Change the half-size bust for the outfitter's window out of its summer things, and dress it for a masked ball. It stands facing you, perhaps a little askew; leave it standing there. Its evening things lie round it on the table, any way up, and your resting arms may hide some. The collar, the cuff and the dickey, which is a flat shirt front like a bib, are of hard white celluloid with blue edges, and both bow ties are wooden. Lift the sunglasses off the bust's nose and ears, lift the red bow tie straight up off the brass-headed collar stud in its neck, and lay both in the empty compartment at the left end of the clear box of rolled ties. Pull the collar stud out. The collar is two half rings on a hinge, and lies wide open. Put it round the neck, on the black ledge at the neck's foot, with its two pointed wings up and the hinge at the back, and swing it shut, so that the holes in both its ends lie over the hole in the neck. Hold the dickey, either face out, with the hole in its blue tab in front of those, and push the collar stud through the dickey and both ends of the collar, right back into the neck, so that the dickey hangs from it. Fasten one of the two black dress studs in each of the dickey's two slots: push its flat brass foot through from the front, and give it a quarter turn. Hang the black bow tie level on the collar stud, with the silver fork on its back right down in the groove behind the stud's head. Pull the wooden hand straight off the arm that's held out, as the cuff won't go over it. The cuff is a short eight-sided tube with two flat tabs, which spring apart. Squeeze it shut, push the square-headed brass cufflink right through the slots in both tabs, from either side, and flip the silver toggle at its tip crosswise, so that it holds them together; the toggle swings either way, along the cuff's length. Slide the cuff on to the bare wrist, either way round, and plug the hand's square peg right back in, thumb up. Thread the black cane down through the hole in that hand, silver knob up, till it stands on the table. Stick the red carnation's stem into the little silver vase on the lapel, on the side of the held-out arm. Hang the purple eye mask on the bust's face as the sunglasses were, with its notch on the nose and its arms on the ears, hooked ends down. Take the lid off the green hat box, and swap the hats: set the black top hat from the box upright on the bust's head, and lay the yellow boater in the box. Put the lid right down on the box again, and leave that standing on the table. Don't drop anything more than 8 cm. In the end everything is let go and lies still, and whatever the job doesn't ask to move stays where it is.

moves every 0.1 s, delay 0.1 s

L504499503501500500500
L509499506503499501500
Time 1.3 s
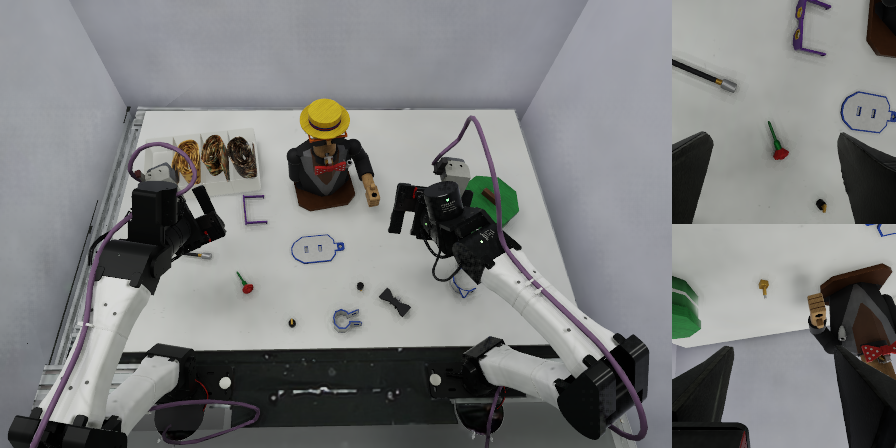C560 R549695367491559580401485500091 L438692355500567574591470527092

R503501499499499498500 L516498511505498502500
R506502499498498497500 L521498516508497503500
R510503498496497496500 L527496523511495504500
R513502498496497495500 L530495528514493505500
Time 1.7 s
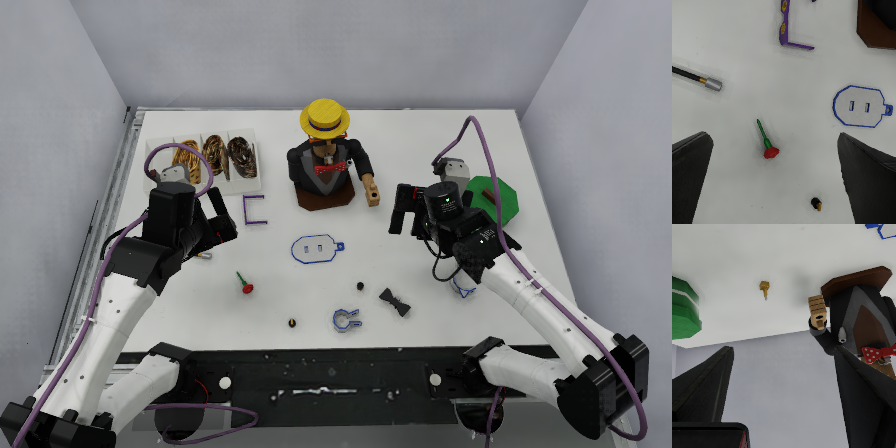C560 R549695367491560580401486499091 L444693356502566575593472523092

R512501498496496495500 L530492531515492506500
R512499498496495495500 L529491532517491506500
R514498499495494495500 L528489533518490506500
R515496500495494495500 L530487533519490506500
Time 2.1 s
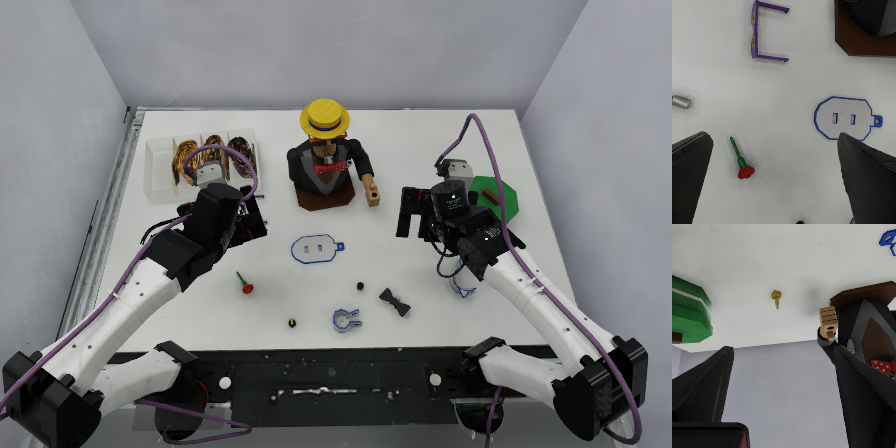C560 R554698366493565576400491498091 L457695362498560580595477519092

R514493501496493495500 L533486533519491506500
R511492501497493495500 L534483533519491506500
R510491501498493496500 L535478534520491505500
R506491502499495497500 L537473535521491504500
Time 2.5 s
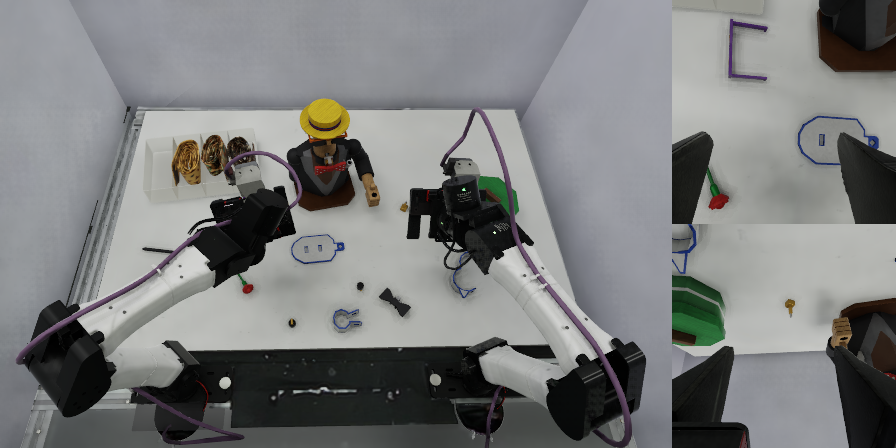C560 R559699365494569572400496495091 L468699368492553585597486518092

R502490503500496499500 L538472535522492504500
R498489504502497500500 L537474533521492504500
R498489505502498501500 L537475531520493505500
R499488505 L537475530520493506500
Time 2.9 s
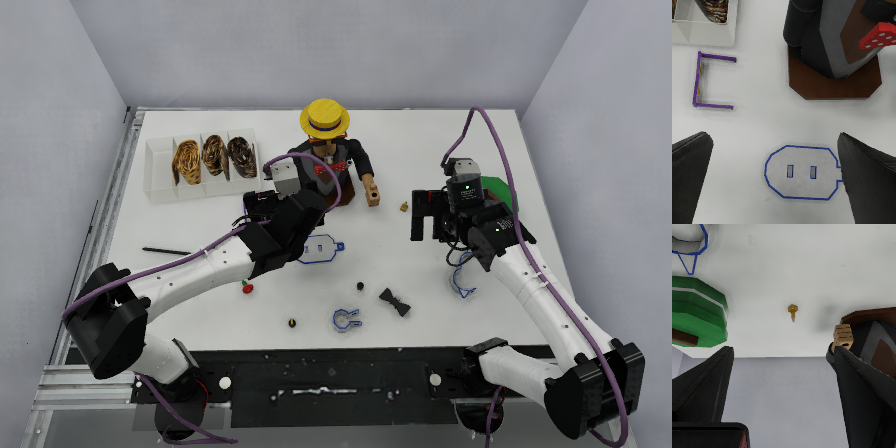C560 R560699364493571570400498493091 L480698375488542590598489518092

R499488505 L537475529519493506500
R499490505 L526476522516494504500
R499494503 L521477520514494503500
L518477517513494503500
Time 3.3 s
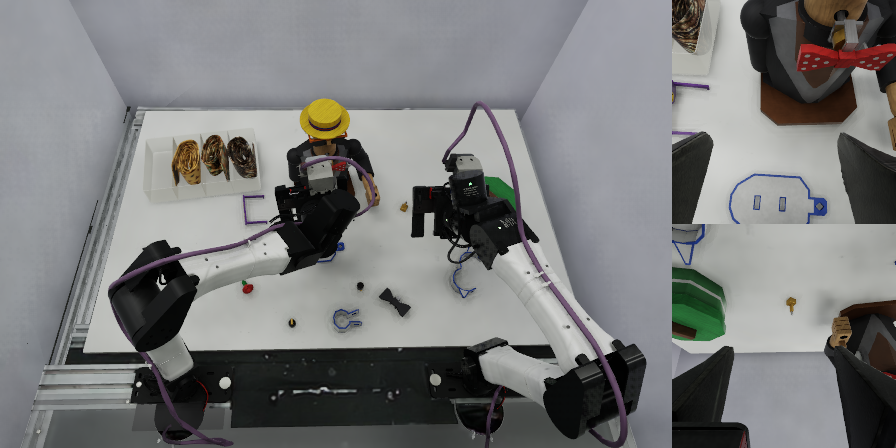C560 R560697365492570571400497492091 L493698382484529594598495518092

L520478517512494502500
L520482514511495502500
L514485511509495502500
L510484509508495502500
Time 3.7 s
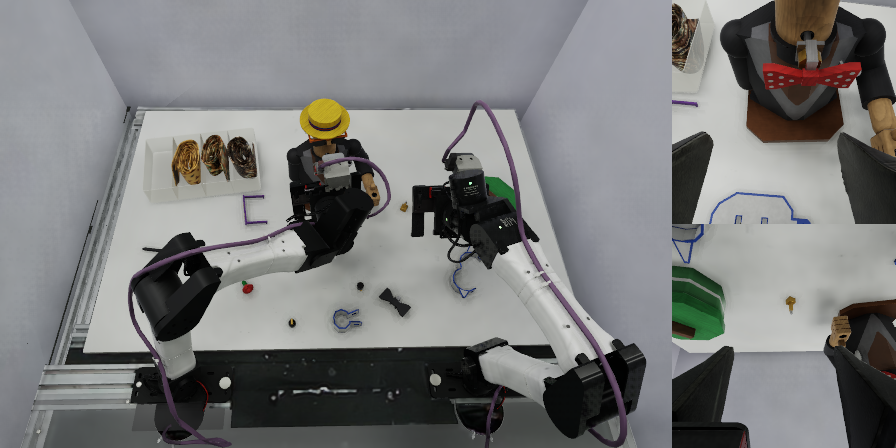C560 R560697366492570571400497491091 L499697386481521596598498520092

L509484509508496501500
L509484508507496501500
L509486507506496501500
L510487507506496501500
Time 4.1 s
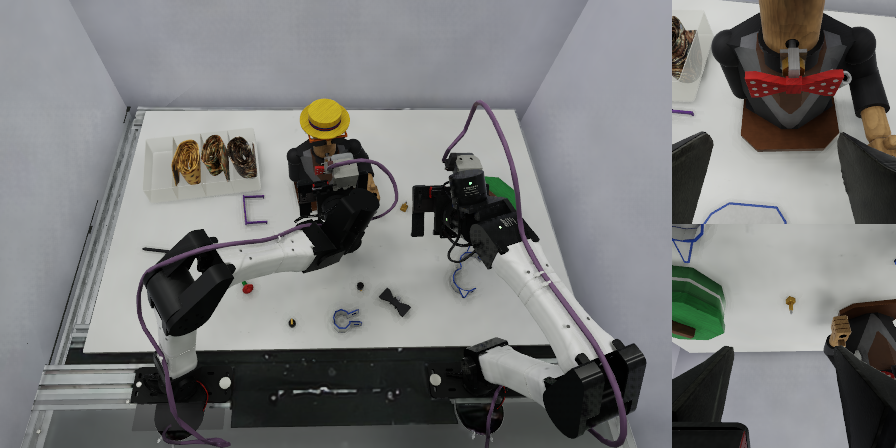C560 R560697366492570571400497491091 L501697388480517596598500520092

L509488506506496500500
L505488504505497500500
L503488503504497499500
L501486502504497498500
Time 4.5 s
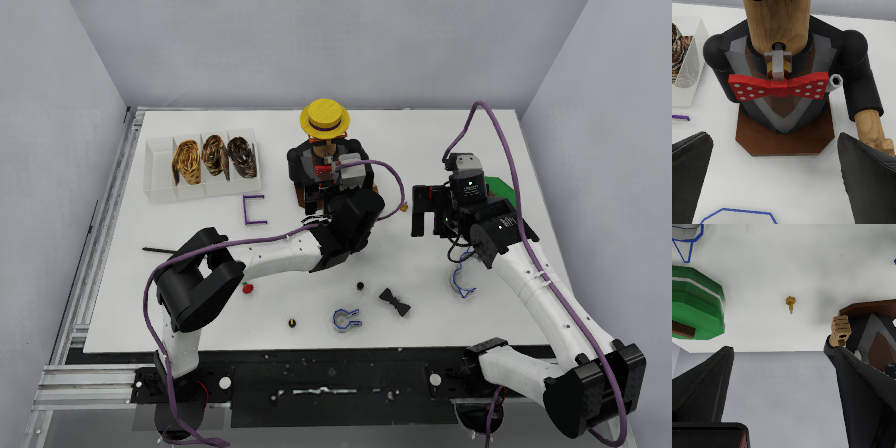C560 R560697366492570571400497491091 L504697390479515597598502521092

L501487502504497498500
L501487502503497498500
L501488502503497498500
L501489501503497499500
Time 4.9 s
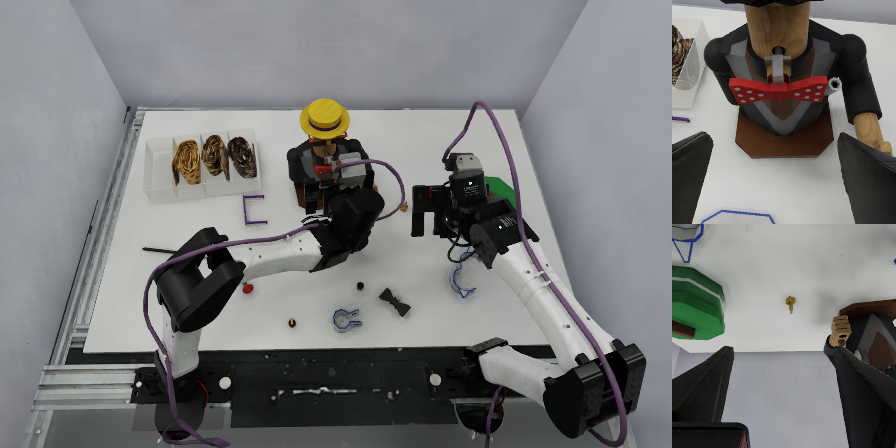C560 R560697366492570571400497491091 L504696390479514597598501521092

L500495500
hold
hold
hold
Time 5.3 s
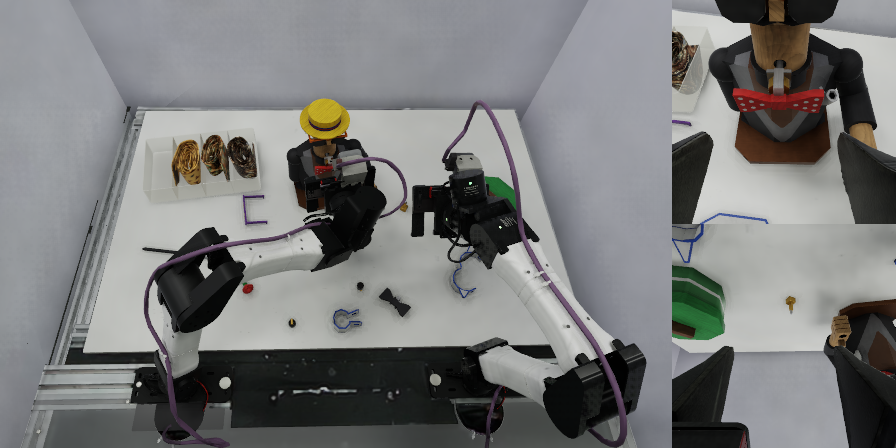C560 R560697366492570571400497491091 L504693390477511597597499524092

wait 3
L499500506
L498501510499501499500
L498501516
L498501519
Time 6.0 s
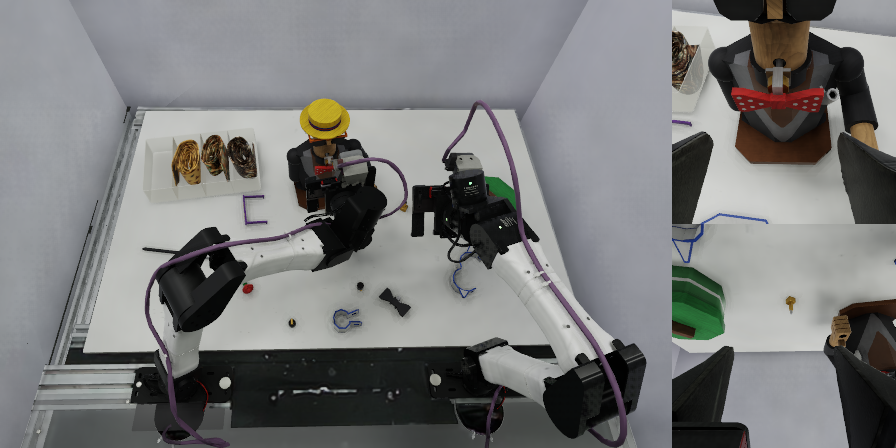C560 R560697366492570571400497491091 L504694390476511597597500524092

L497501517
L497502516
L499502513499503500500
L501501513499503499500
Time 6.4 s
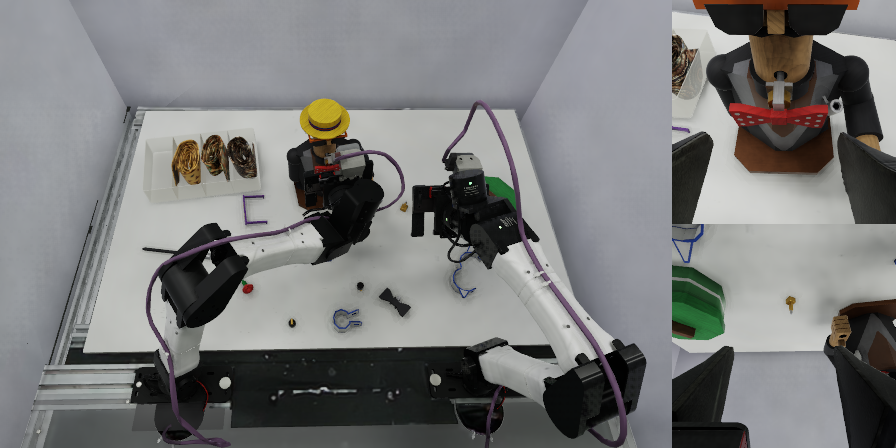C560 R560697366492570571400497491091 L503694394476512596597500524092

L500501514499503499500
L499500515
L499500514
L499500512
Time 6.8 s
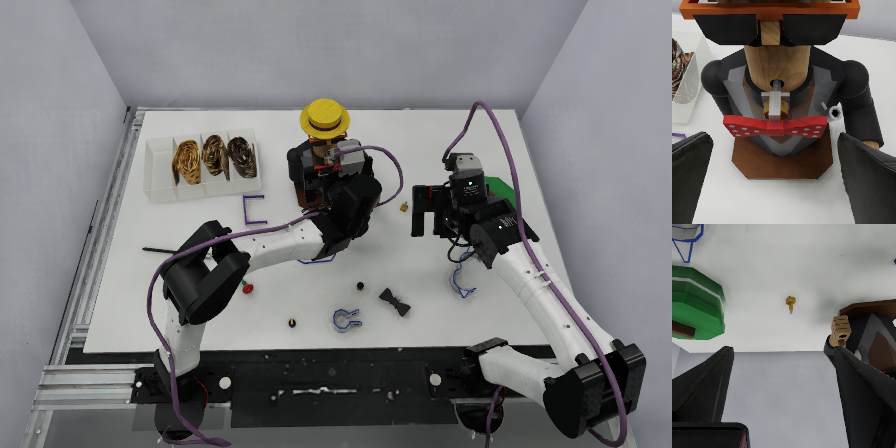C560 R560697366492570571400497491091 L503694397476512596597500524092

L500500509
L501500506
L501500505
L501500505
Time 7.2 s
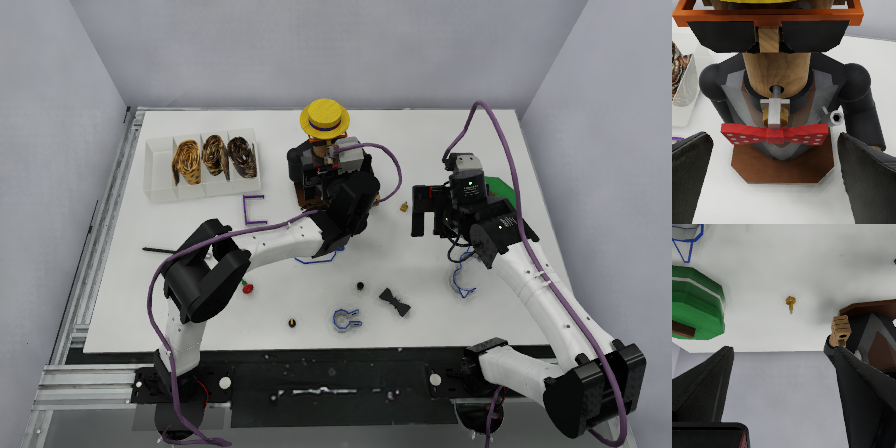C560 R560697366492570571400497491091 L503695398477513596597500523092

L500499504500501499460
L500500503500501499460
L500500501500501500460
L500500501500500500460
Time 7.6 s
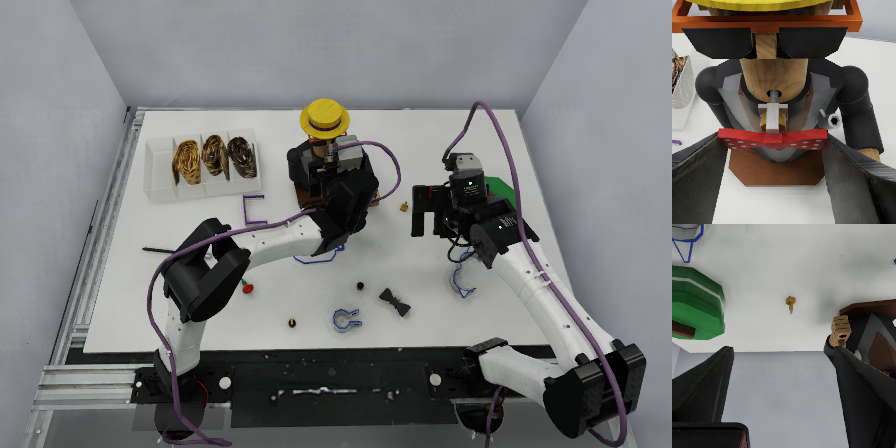C560 R560697366492570571400497491091 L503695399478513597598500522069

L500500501500500500460
L500500501500500499460
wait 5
L499501500498500500490
L499500500
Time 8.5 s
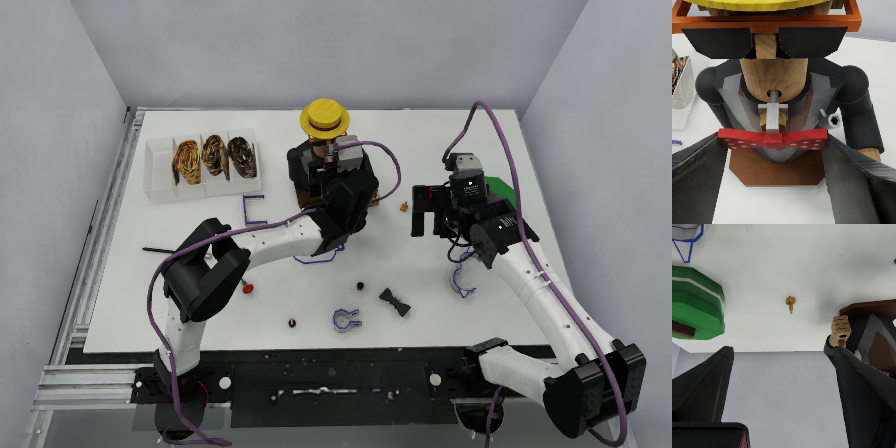C560 R560697366492570571400497491091 L503695399478513597598500522069

L499500500497500500490
hold
L499500500497500499490
hold
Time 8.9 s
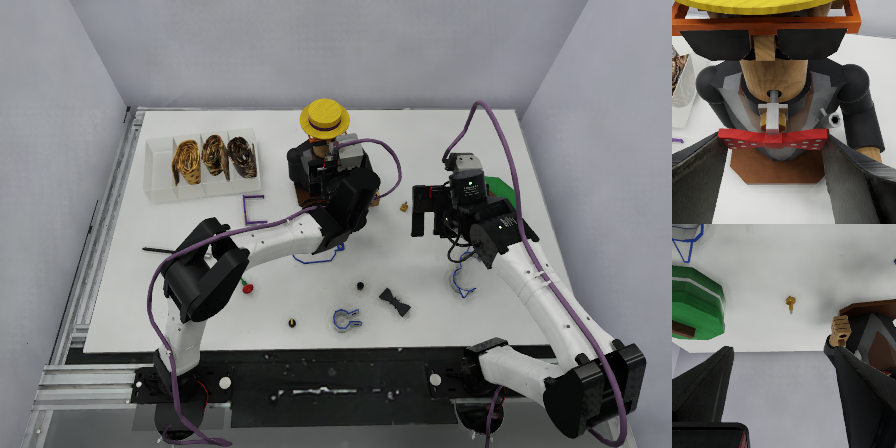C560 R560697366492570571400497491091 L503695399478515596597501522069

L499499500497500499490
hold
L499499500497500499490
hold
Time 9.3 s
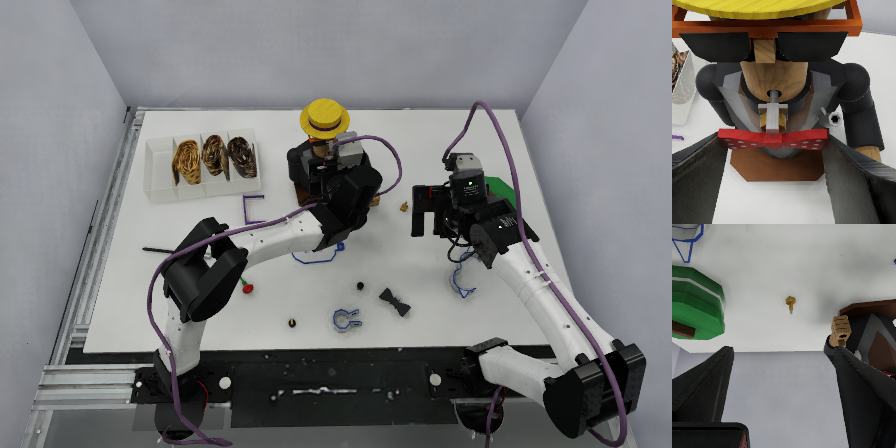C560 R560697366492570571400497491091 L503694399477517596597500523069

L499499499497501499490
hold
L499499499497501499490
L499496499
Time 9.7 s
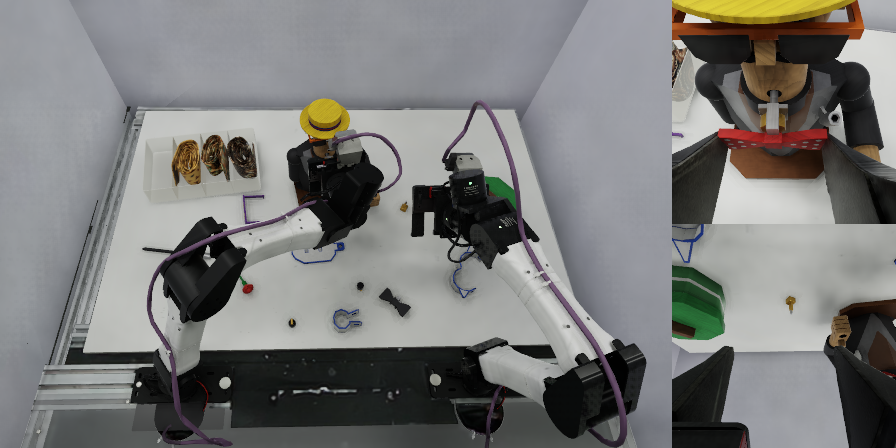C560 R560697366492570571400497491091 L503694399478519596597500523069

L499494499
L499491499
L499487499
L499483500
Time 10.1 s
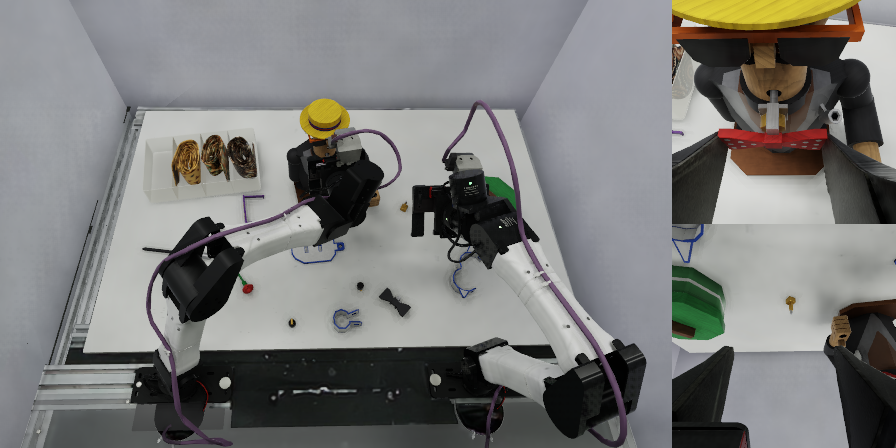C560 R560697366492570571400497491091 L503694399478522595598501522069

L499479500
L500475500
L500471500504499497490
L500472500505498497490
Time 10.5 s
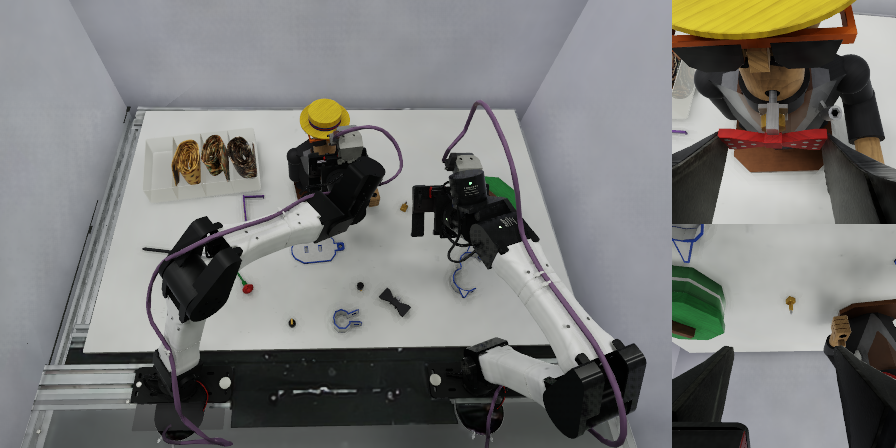C560 R560697366492570571400497491091 L503694399480525595598503520069

L500473500506498496490
L500474500506497496490
L500474500506497496490
L500474500506497495490
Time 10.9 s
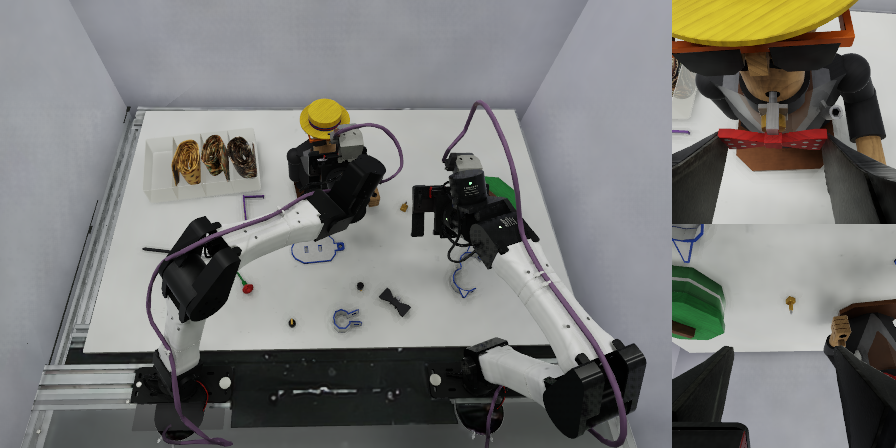C560 R560697366492570571400497491091 L503693399480526594598505520069

L500475500507497495490
L500477500507497495490
L500478500507498496490
L500482500506498497490
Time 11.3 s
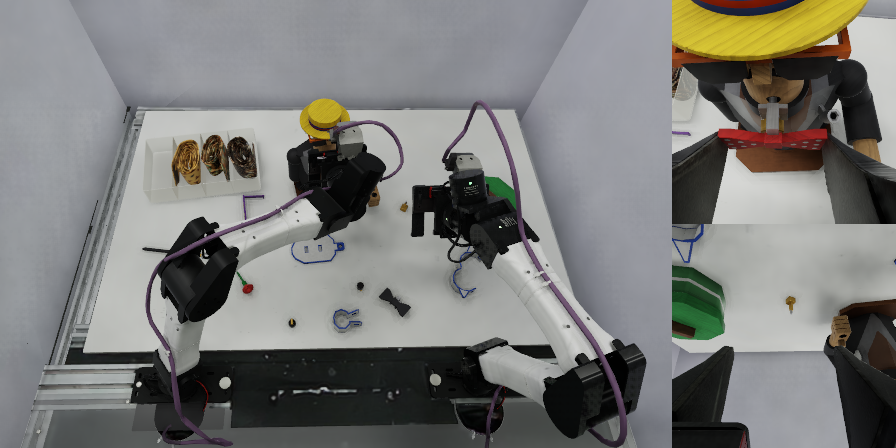C560 R560697366492570571400497491091 L503691399480525595598502520069

L498491500503498499490
L498502498
L498511497497500505490
L499512497497500505490
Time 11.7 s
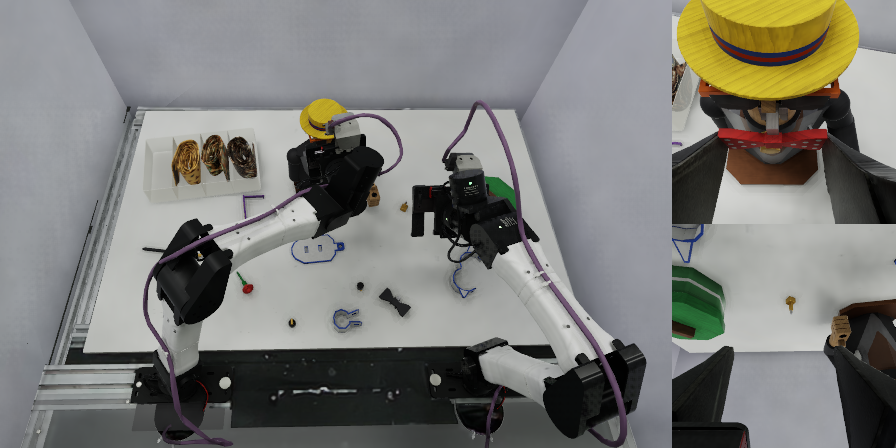C560 R560697366492570571400497491091 L503684400479519596597494522069

L499512497497500505490
L499512497497500505490
L499511498497500504490
L499511498497500504490
L500511499497501503490
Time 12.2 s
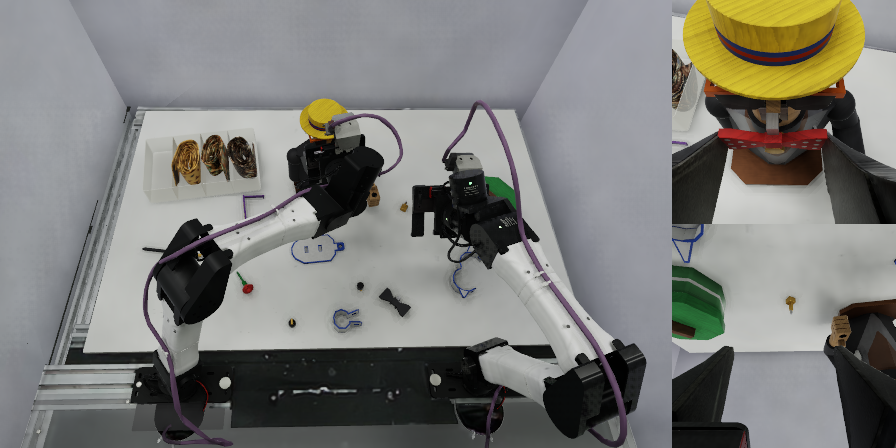C560 R560697366492570571400497491091 L502684400478519596597496523069

L501510499497501502490
L502509500
L503508500
L503506501
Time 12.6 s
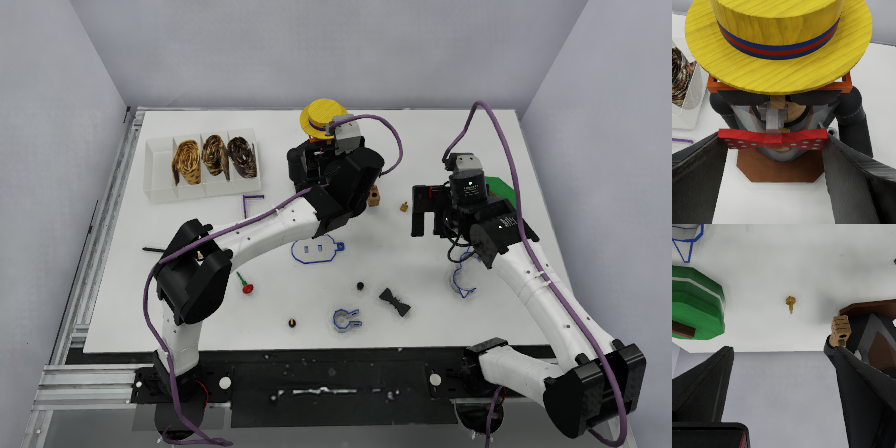C560 R560697366492570571400497491091 L502685400477520595597499524069

L503505501
L503503501
L503501500
L503500501
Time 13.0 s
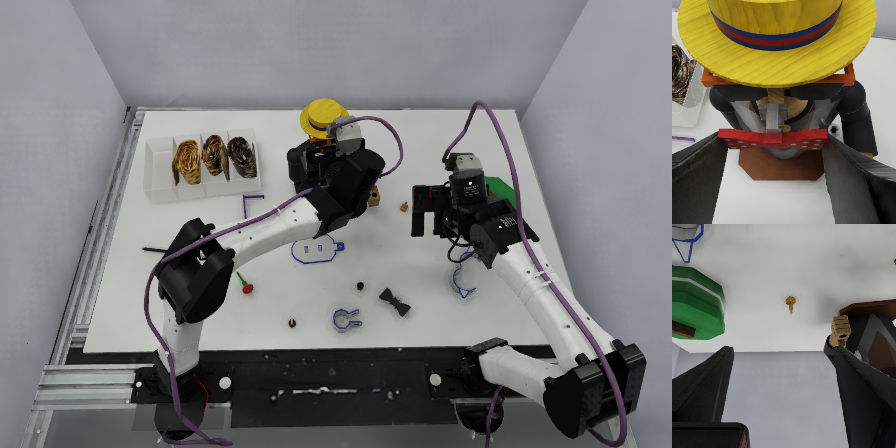C560 R560697366492570571400497491091 L502687400477521595597501523069

L502499501
hold
hold
hold
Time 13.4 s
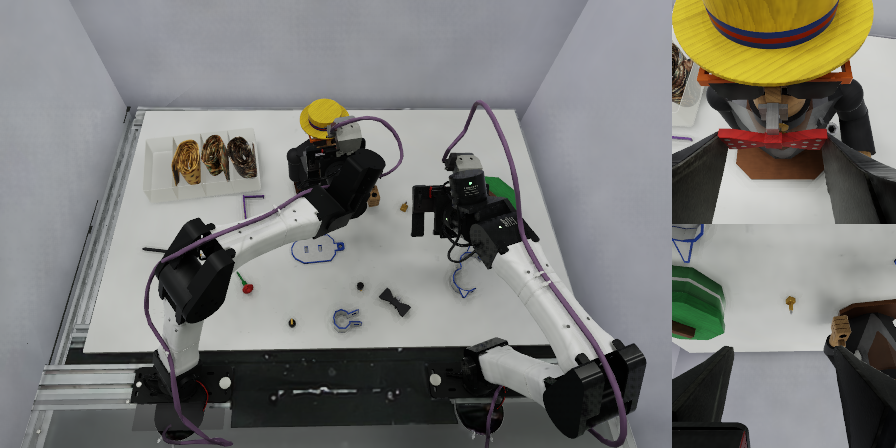C560 R560697366492570571400497491091 L502687400478522595597500523069

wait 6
L496500497500499499490
L491502493499498497490
L482503487497496495490
L473505481495494494490
L462503474494491491490
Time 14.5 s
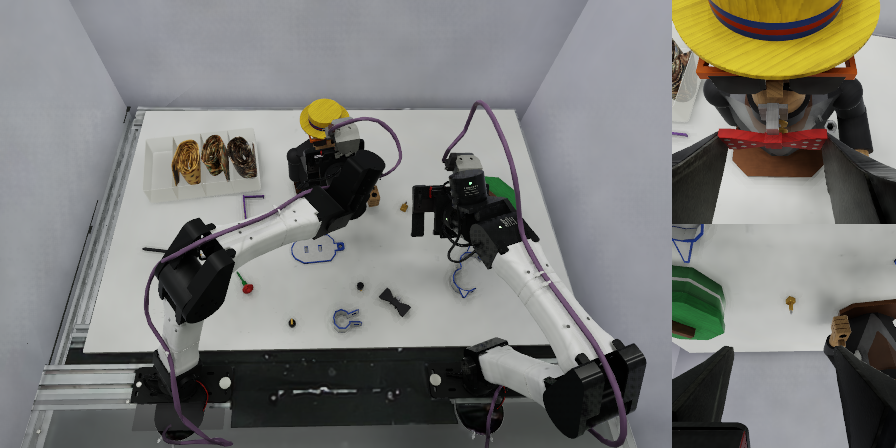C560 R560697366492570571400497491091 L502689399477524594597497524069

L454498472494489488490
L453499473494489488490
L448502482495488487490
L445507489494487486490
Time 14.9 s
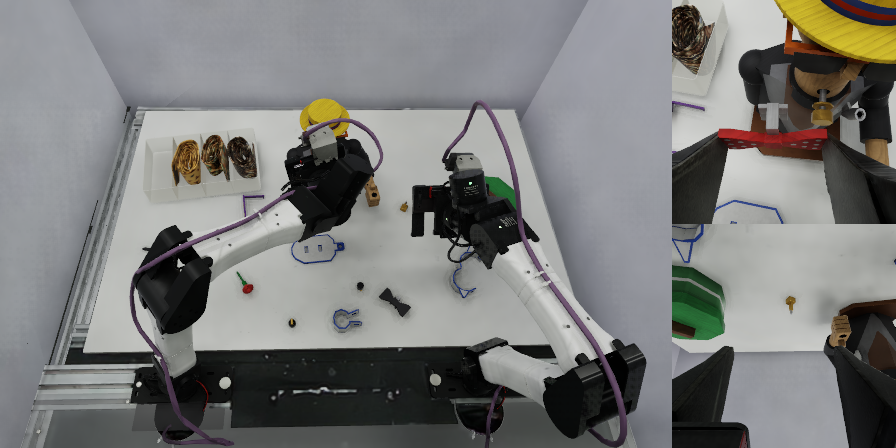C560 R560697366492570571400497491091 L492689392473531591594488532069

L448510493494488487490
L449510499494489487490
L451511501495489487490
L450511504495489486490
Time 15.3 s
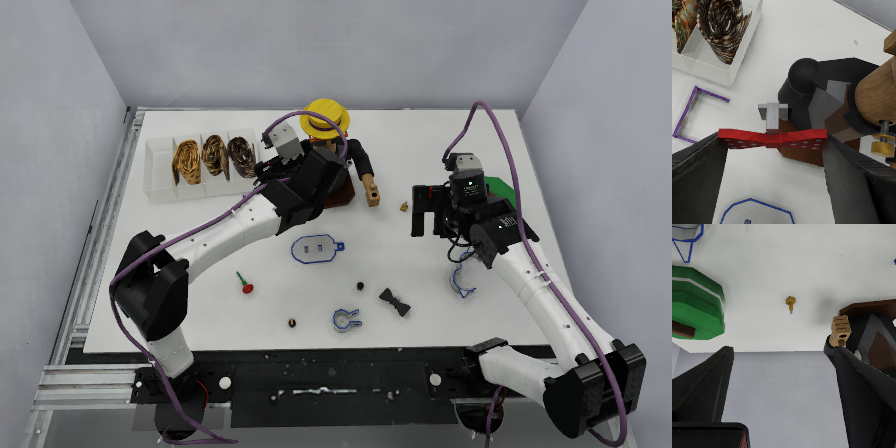C560 R560697366492570571400497491091 L478691393466539586587478544069

L463508501496492490490
L464508501496493490490
L464508501496493489490
L456510503496491488490
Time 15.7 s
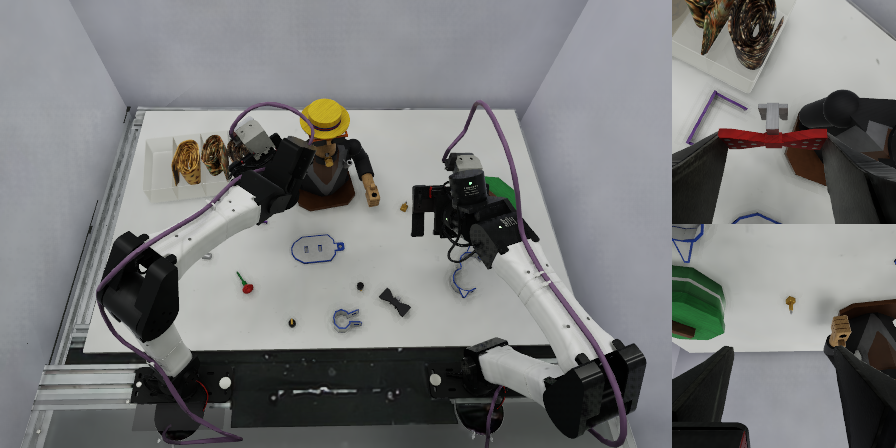C560 R560697366492570571400497491091 L467694396463546581579470553069

L449510505496488487490
L451510504496488486490
L454511503496489486490
L455512502496489486490
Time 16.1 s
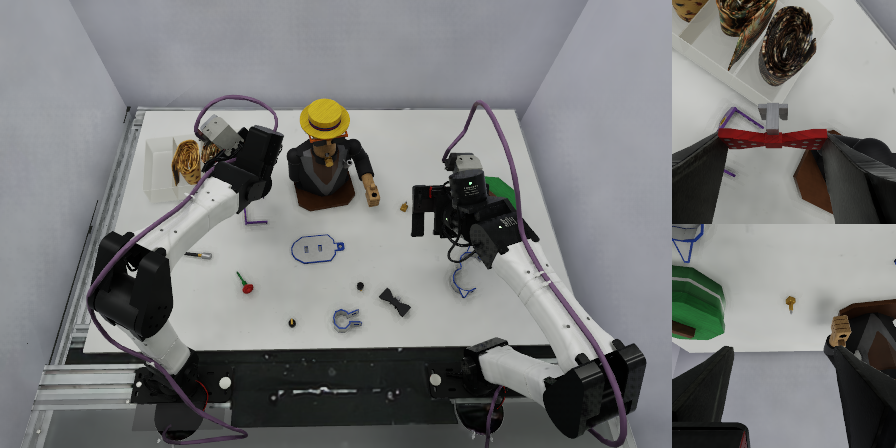C560 R560697366492570571400497491091 L453697400460553574567462564069

L455512502496489486490
L457513502496489486490
L458514503496489486490
L458515504496489486490
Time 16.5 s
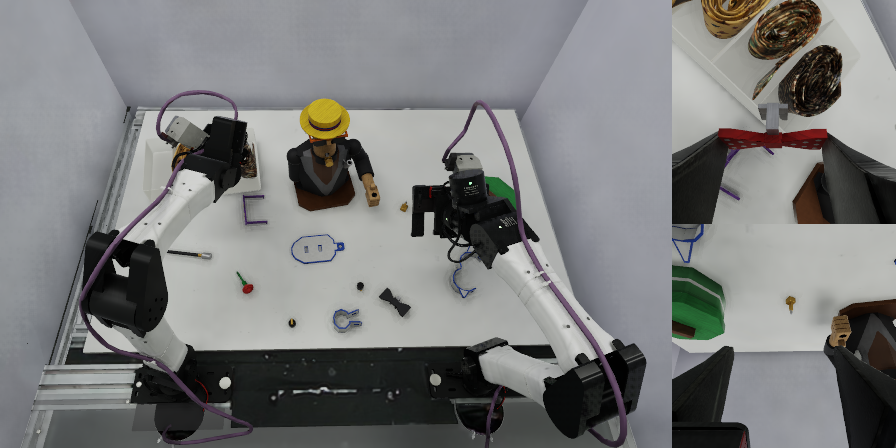C560 R560697366492570571400497491091 L438700403458560568553456572069

L461516506496489486490
L462516510496489486490
L463513514497489486490
L465511514498489487490
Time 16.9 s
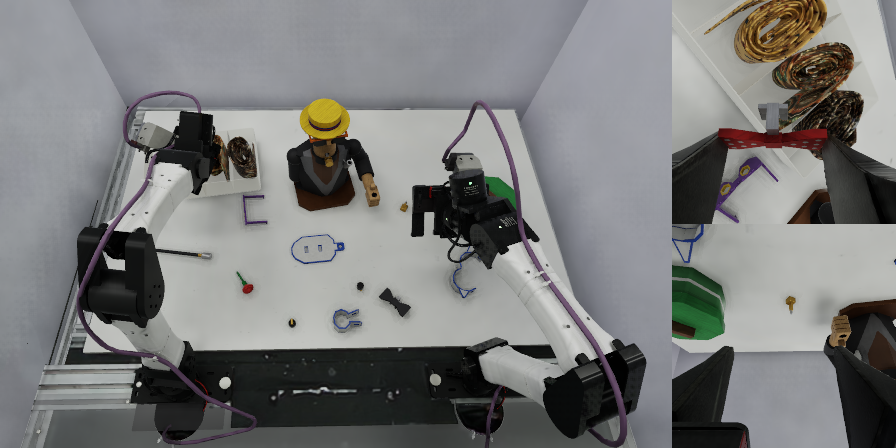C560 R560697366492570571400497491091 L425704405458568560537452580069

L465511517498489487490
L466512518497489487490
L466512521497489487490
L467513522498488487490
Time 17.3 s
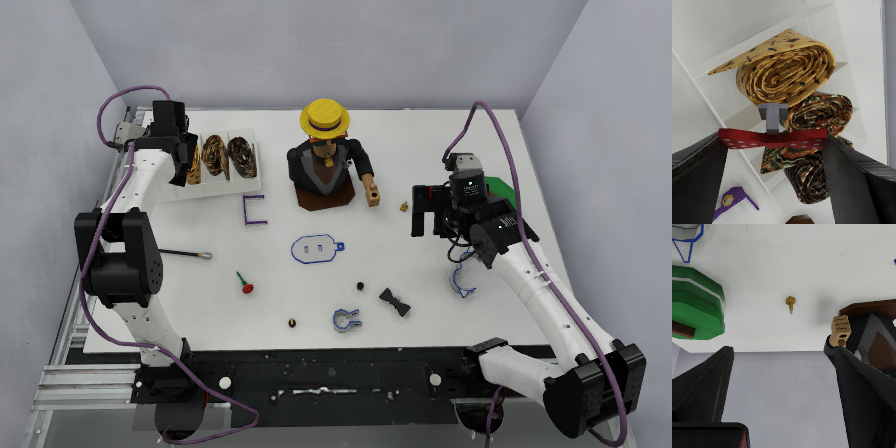C560 R560697366492570571400497491091 L413708412460574554520450584069

L468514522498488488490
L469514523498488488490
L478510516498492491490
L480509513498493492490
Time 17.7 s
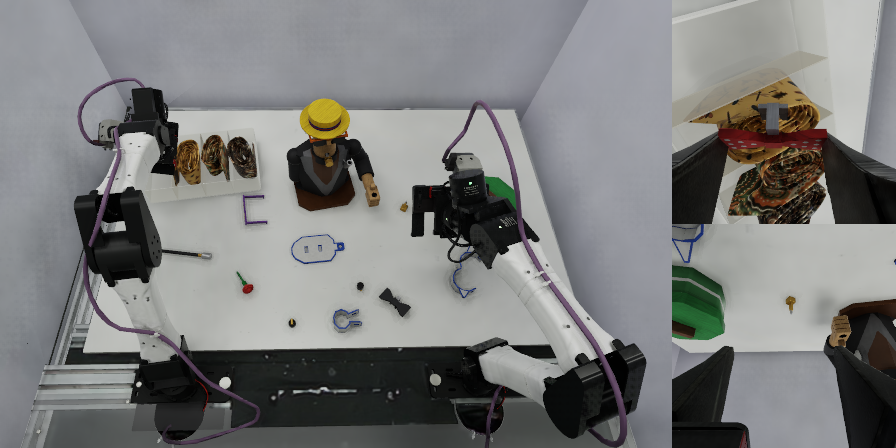C560 R560697366492570571400497491091 L403711422462578549504448586069

L483508509497494492490
L482506512498493493490
L482508510498494493490
L486509503497495495490
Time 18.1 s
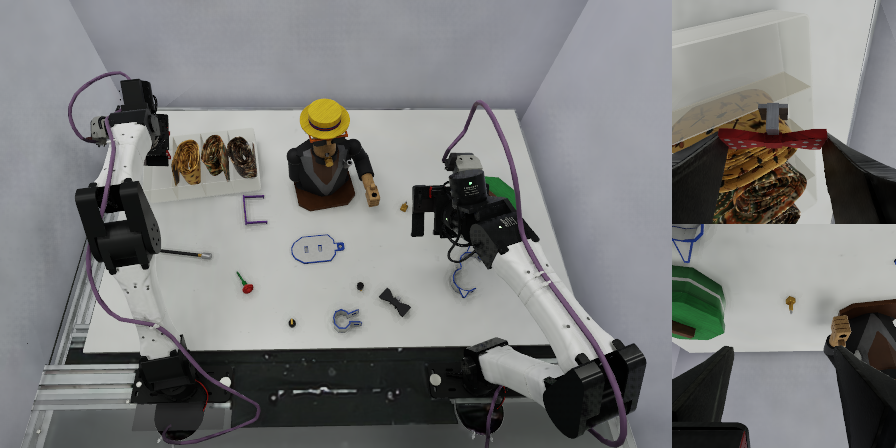C560 R560697366492570571400497491091 L398713428464580547495448585069

L489507501497496495490
L491504502498497496490
L491502503499497497490
L490503502498497497490
